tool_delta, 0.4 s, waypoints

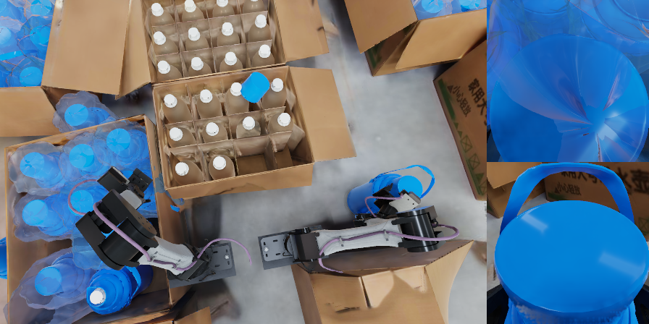R 570 1012 110, 67 36 65, 70 -3 -71, 86. L -400 985 134, -36 89 29, 62 0 79, 89. Camera 1397, 0 97 22, 100 0 0

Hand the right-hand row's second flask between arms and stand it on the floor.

R499502503500501499459 L509500500501502501501
